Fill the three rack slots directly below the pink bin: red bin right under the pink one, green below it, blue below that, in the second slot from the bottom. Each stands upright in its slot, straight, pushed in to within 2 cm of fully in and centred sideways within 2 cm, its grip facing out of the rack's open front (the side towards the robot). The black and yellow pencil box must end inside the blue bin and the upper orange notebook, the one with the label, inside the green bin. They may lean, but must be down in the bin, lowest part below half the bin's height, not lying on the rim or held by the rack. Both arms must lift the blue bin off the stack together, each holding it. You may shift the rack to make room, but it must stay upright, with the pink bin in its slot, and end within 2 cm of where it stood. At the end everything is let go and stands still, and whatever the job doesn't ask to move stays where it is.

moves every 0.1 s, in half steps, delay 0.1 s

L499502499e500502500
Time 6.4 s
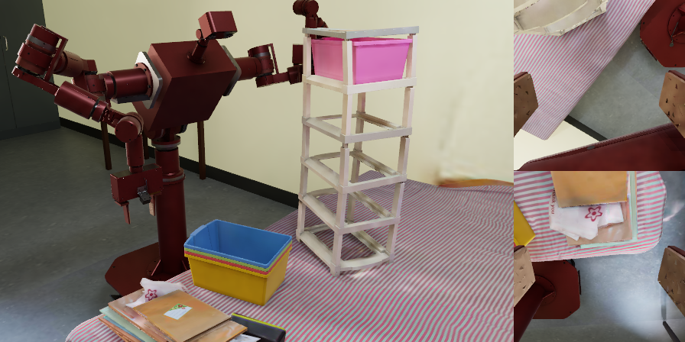C520 R415650570498600502426500433074e358539555 L556579747500600499400500503074e592560775

L496502496500502506500e501508499
L487506494498504511500e501518499
L481510491495506517500e501528499
L475512489496506523500e501538501
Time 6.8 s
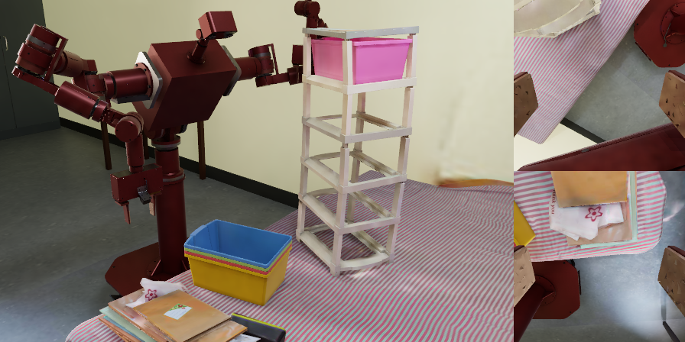C520 R415650570498600502426500433074e358539555 L554581746494600498400494505074e592563775

L468512488495506530500e500544503
L464512486493508534500e499552504
L461510484491508537500e495558506
L458506484489506542500e492564512
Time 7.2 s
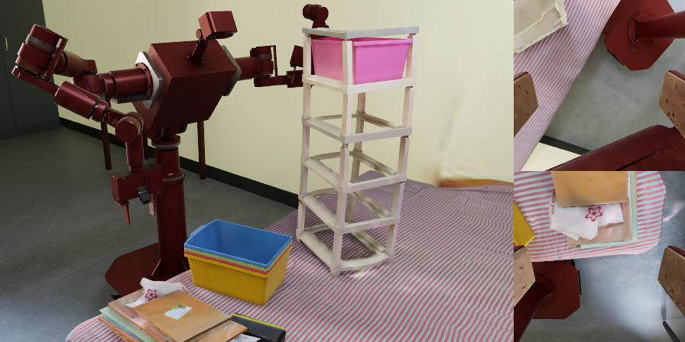C520 R415650570498600502426500433074e358539555 L547583744471596494405472511074e592573776

L460500485487502545500e488568516
L461494484487500547500e483572519
L465488482486500549500e477572525
L474482482483496552500e472574534
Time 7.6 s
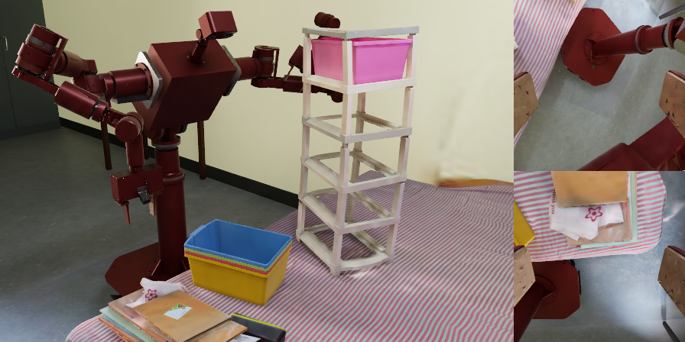C520 R415650570498600502426500433074e358539555 L538582740441580485419444517074e589587781

L483476482483490552500e464574540
L493472483481486551500e459570546
L505470483481482551500e453564552
L519470485481478551500e448560558
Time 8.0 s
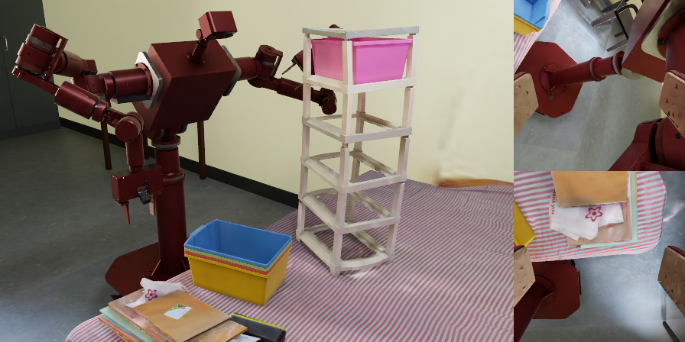C520 R415650570498600502426500433074e358539555 L535576736418549470444420522074e581602790

L533470487481472548500e442552561
L548474489484468545500e441540563
L560480493485466543500e437532567
L572486498488462537500e437522567
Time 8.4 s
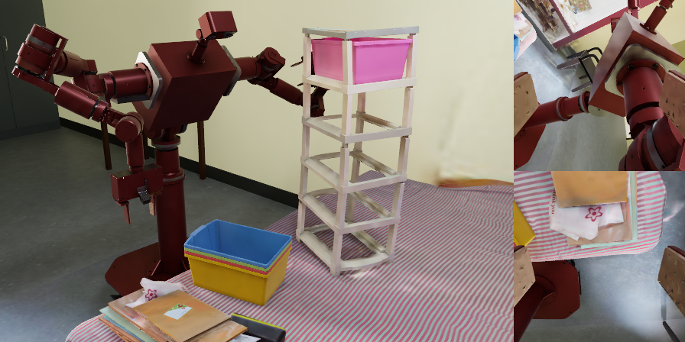C520 R415650570498600502426500433074e358539555 L544569733418510444471408525074e567612805

L582492504489458533500e436512569
L587500511492458530500e436504566
L592508518496456526500e437496564
L592514526498456523500e438488563
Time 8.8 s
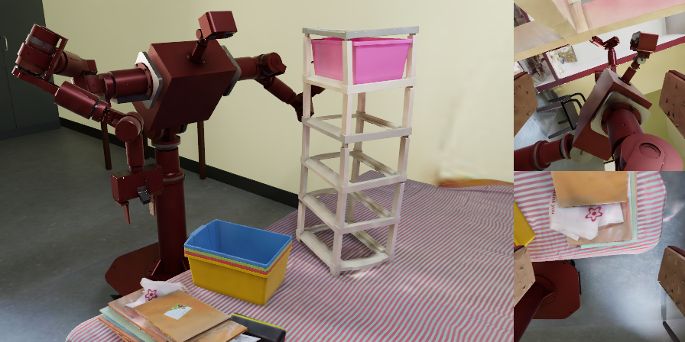C520 R415650570498600502426500433074e358539555 L560567735436491423483405525074e556613817

L593518535500456518500e442480558
L591522539502458515500e446476554
L583524542505462512500e453472546
L579524547506462508500e456470543
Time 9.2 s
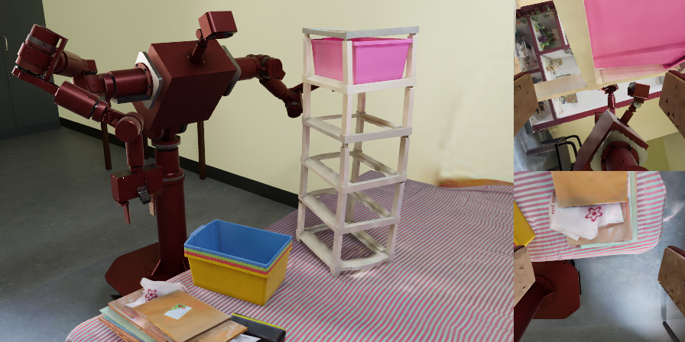C520 R415650570498600502426500433074e358539555 L580570742465485407487403521074e544609829

L569522546506466505500e461468538
L563522546507470507500e465468533
L555520544507474504500e470472527
L543516539506478503500e476476521
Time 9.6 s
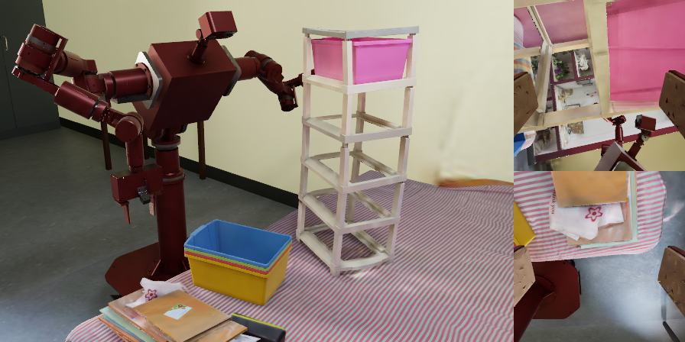C520 R415650570498600502426500433074e358539555 L595574751489489401487402513074e536602837

L534512534506482503500e480480517
L524510524504488501500e486486512
L513508512503494500500e492492506
L506506505e496498502
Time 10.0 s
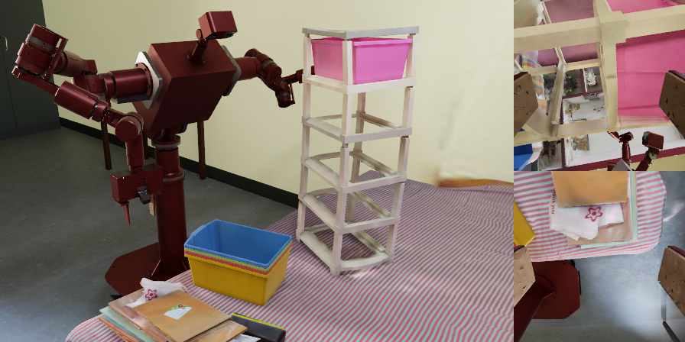C520 R415650570498600502426500433074e358539555 L601575757500492400486401508074e533598840

L500502503
L500502503
L501504501
L501504501
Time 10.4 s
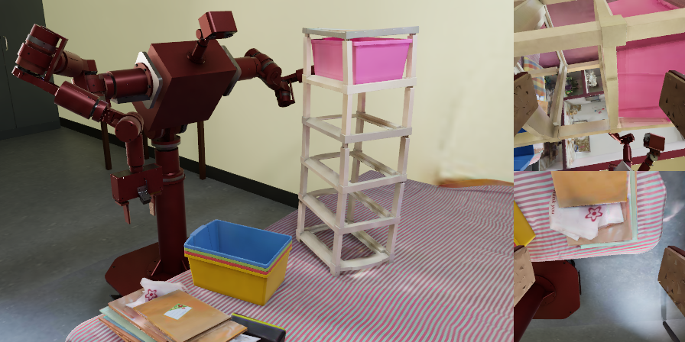C520 R415650570498600502426500433074e358539555 L602576757501492400486401507074e532598840

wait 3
L507518498500496503500e493506499
L521566489503488508500e481518497
L534632480506478514500e468530493
L533694473514472518500e454540491
L511738470519470520500e443546486
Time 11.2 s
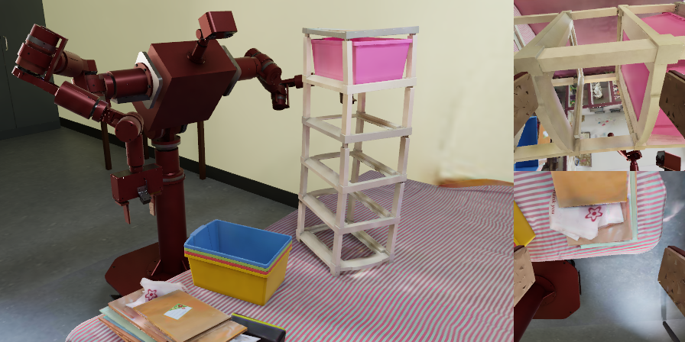C520 R415650570498600502426500433074e358539555 L607596754513497401492400502074e527603839

L475774464527470521500e431552481
L434784460531476520500e425550476
L402762460532482515500e426544474
L374736457532488515500e425540473
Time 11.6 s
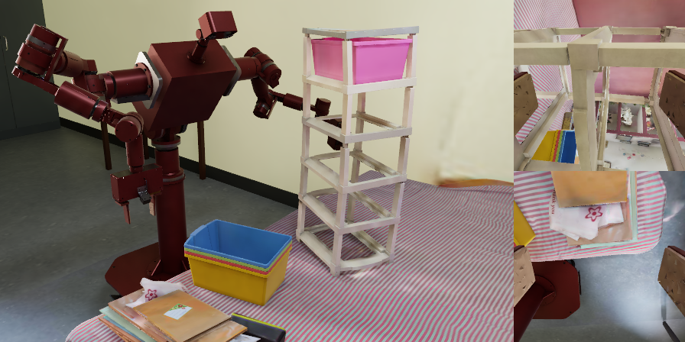C520 R415650570498600502426500433074e358539555 L600653746532520407506402481074e514613835

L375682460528494511500e435530474
L389632465520498507500e448522477
L431574478510500504500e470512486
L473526492e488504495
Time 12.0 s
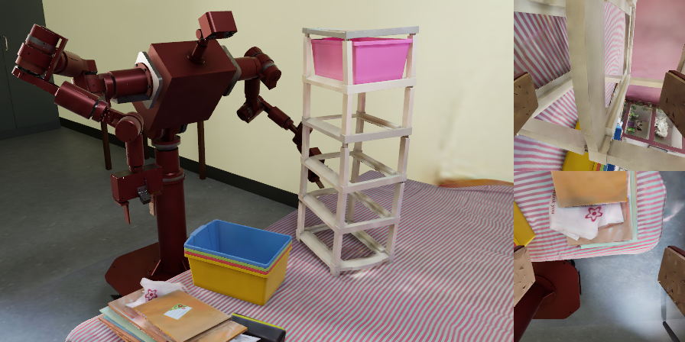C520 R415650570498600502426500433074e358539555 L574690738533539414514408464074e502619830

L496504499
hold
hold
hold
L504506490500500500463
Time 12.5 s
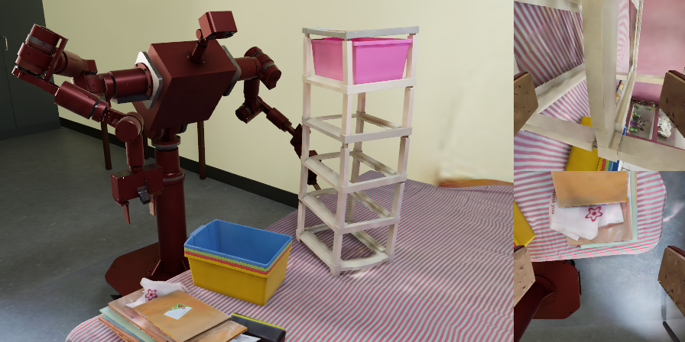C520 R415650570498600502426500433074e358539555 L574691738533539414514408464074e501620829

L509510481500500500463
L511510475500500500487
L511512475
L508508483
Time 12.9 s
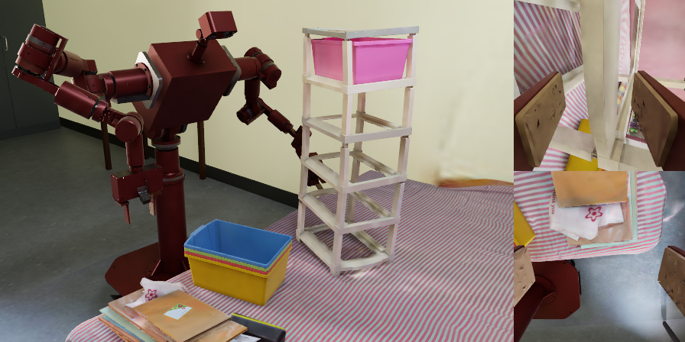C520 R415650570498600502426500433074e358539555 L576693734534539414514408464039e503622828

L508508483
L510510480
L513510477
L511512475
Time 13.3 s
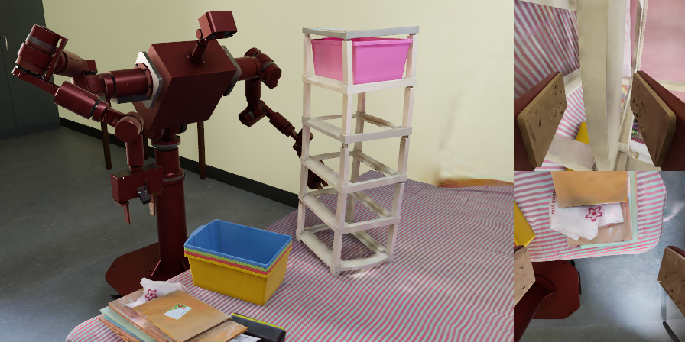C520 R415650570498600502426500433074e358539555 L578695730534539414514408464038e505624826

L509508481
L504500493
L501494499
L500496500500500500462
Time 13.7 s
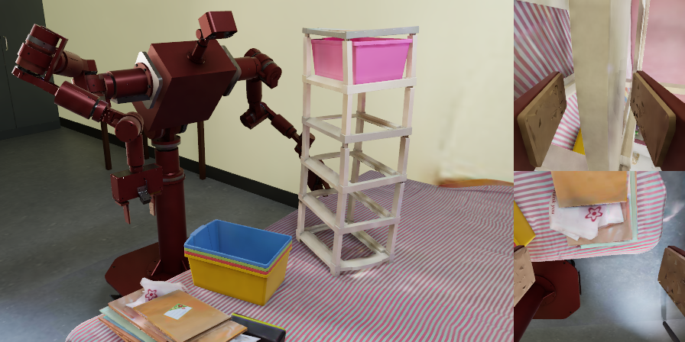C520 R415650570498600502426500433074e358539555 L579696727534539414514408464038e507626824

L500498500500500500462
L500496500500500500479
L500494500500500500478
L497494489500498500478
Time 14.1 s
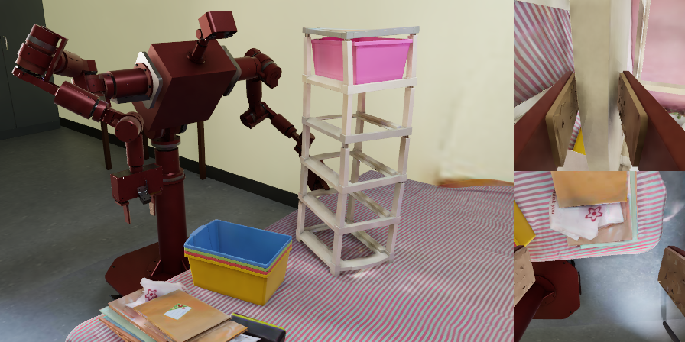C520 R415650570498600502426500433074e358539555 L579696728534540415515408463022e507625824

L493496478501494501490
L491496474503494500490
L492496479501496499490
L493498478500494500490
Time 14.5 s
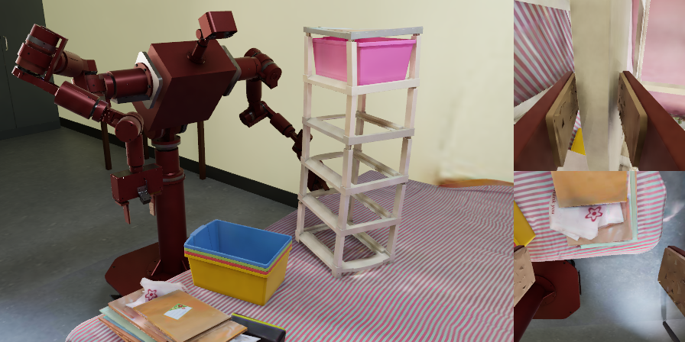C520 R415650570498600502426500433074e358539555 L578695724537541416516409463022e507625825

L494500473500494500490
L493500472500494500490
L494498473500494500490
L494498473500494500490
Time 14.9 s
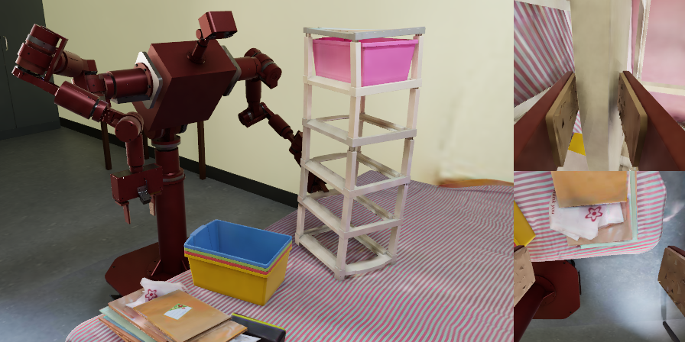C520 R415650570498600502426500433074e358539555 L576695718541541418518409464022e507626823

L493498472500494500490
L493498472500494500490
L494500476500494500490
L497500476
